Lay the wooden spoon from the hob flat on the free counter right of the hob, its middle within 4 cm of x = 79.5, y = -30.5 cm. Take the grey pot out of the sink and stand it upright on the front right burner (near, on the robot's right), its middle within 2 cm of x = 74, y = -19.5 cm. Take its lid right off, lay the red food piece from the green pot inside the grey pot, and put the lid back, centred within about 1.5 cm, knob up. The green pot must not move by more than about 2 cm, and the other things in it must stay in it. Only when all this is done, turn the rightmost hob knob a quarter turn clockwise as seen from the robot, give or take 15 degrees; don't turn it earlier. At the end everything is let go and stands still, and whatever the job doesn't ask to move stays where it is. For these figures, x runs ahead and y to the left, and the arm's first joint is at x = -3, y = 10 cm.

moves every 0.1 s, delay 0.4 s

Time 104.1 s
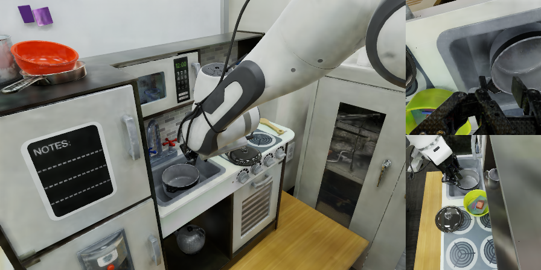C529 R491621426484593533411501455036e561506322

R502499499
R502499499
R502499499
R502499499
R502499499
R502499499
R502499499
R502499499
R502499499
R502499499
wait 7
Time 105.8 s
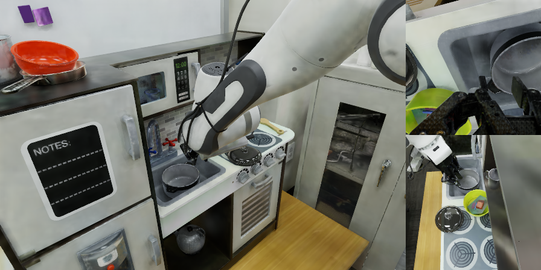C529 R491621426484593533411501455036e561506321

R499504502
R498507503
R497517506
R495526509
R493536513
R489543518
R486542519500499501500
R484538520
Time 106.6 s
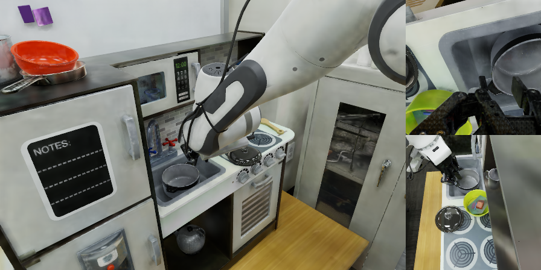C529 R492622425484593533411501455036e561507322

R485528518
R486520516
R488512512
R489508510
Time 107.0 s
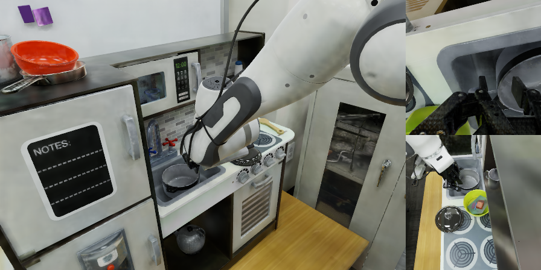C529 R492632427486593533411502455036e559512325

R490507508
R490507507
R491508507
R491508507
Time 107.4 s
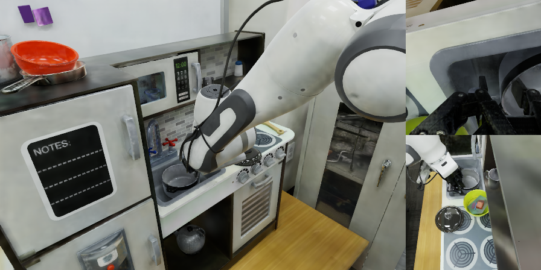C529 R491635429486593533411502455036e558516327

R492507507
R493506506
R493505505
R494504504
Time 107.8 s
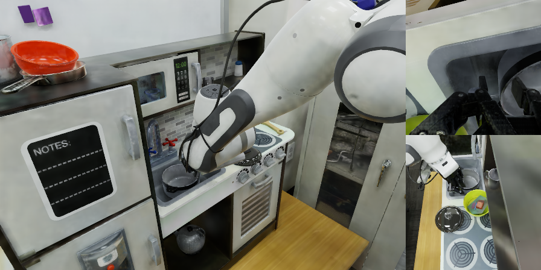C529 R491636430485593533411502455036e558517327

R495503504
R495503503
R496503503
R497502502
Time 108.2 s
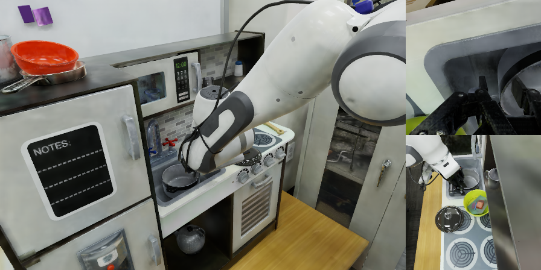C529 R490636430485593533411502455036e558518328

R498502501
R498502501
R498502501
R498502501
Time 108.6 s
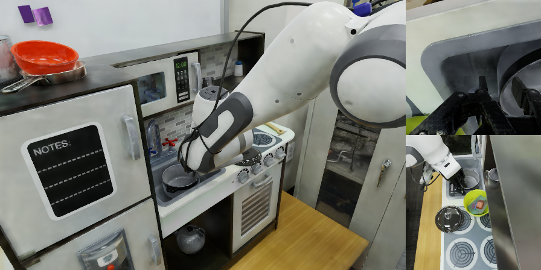C529 R489637431484593533411501455036e558519328

R498502501
R498502501
R498502501
hold
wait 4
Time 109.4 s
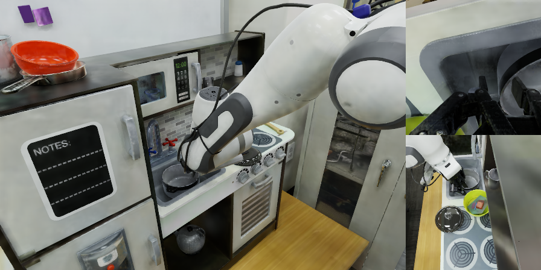C529 R489637431484593533411501454036e558520328

hold
hold
R500500499500500500464
R500499499500500500464
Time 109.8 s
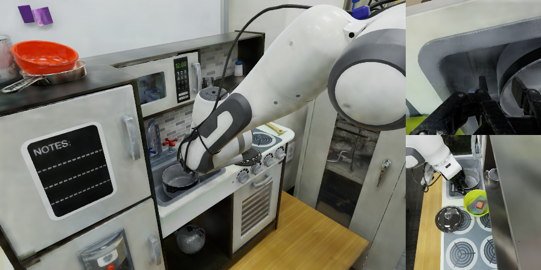C529 R489637432484593533411501454036e558520329

R500499499500500500466
R500499499500500500481
R501499499500500500493
R501499499500500500493
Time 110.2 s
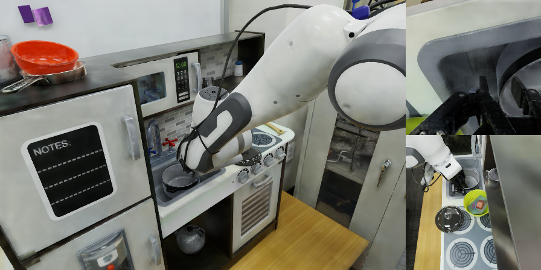C529 R489637431484593533411501454019e558520329

R501499499500500500493
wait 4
R501494499
R501489498
R502475497
R503461496
R506445494
R511434492
R522429492
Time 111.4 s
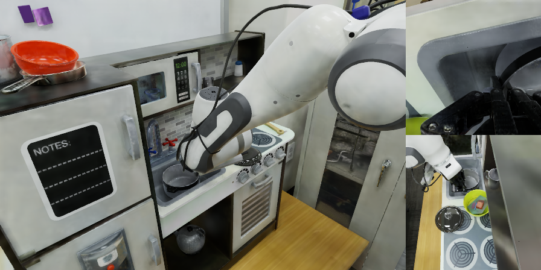C529 R488637432483593533411500454007e558519328

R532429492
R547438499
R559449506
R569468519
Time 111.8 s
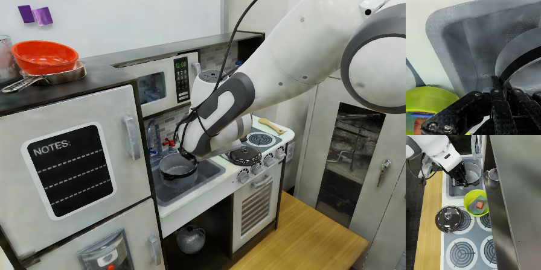C529 R488621433482593533411499454007e561511326

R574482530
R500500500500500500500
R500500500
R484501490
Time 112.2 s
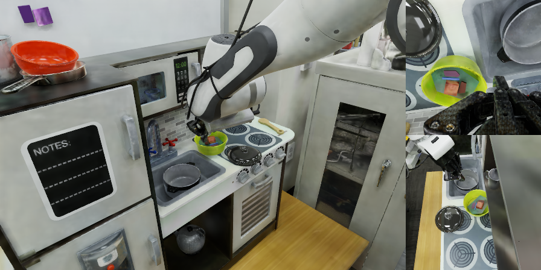C529 R500603436482593533411500454000e568501323

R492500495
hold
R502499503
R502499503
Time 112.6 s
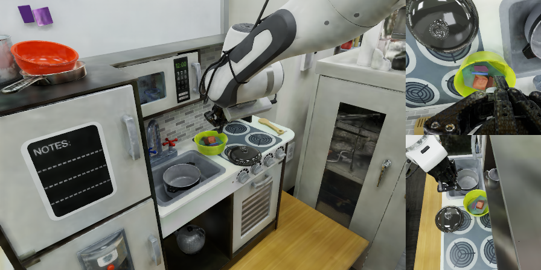C529 R506602439482593533412500452000e573498324

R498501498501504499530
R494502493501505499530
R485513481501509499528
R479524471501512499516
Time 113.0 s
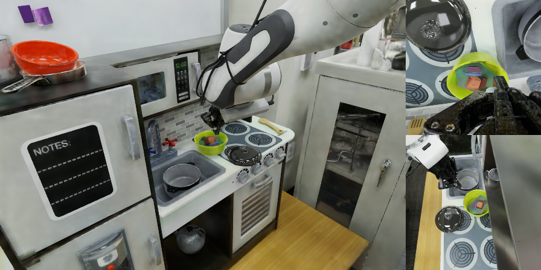C529 R505602439482593532412499452000e572498324

R476540465502514498505
R476550465503516497500
R482550473504514497500
R488545482504512497500
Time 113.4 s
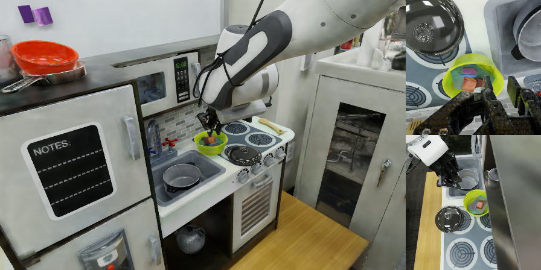C529 R501604435483593532410498457030e569499322

R496530493505509497500
R502517501504506498500
R504505506504504498500
R504498508504503499500
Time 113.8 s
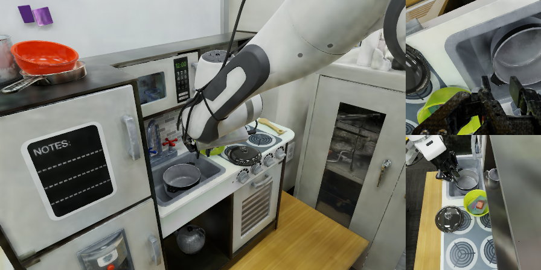C529 R492619422488594532405498469030e561503318

R504496508504502499500
R503497507504502499500
R502497506504502499500
R502497505504502499500
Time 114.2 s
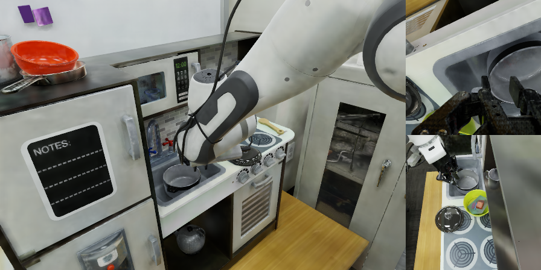C529 R492624421490594533404499473030e557507317

R502498505504502499500
R502498505504502499500
R502498505503502499500
R502498504503501498500
R502498504503501498500
R502498504503501498500
R502498504503501498500
R502498504503501498500
R502498504503502499500
R501499503
hold
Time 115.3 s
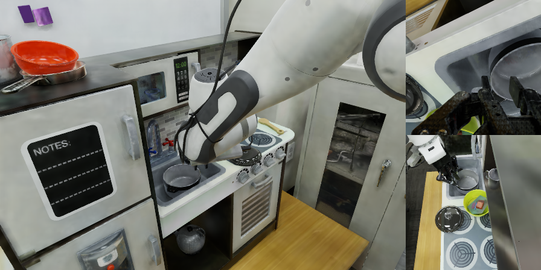C529 R492623422490594534404499473030e557507317

hold
R501501502
R501502501
R500502501
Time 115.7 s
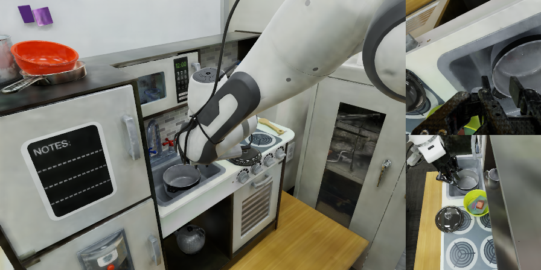C529 R492623422491593536403500475030e557507316

hold
hold
hold
hold
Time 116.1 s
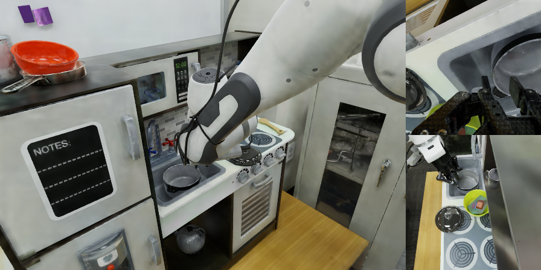C529 R493623423491593536403501475030e557507316

R500504501
R500507502
R498517506500499500500
R497525509
R495533513
R493538516499498501500
R492536516
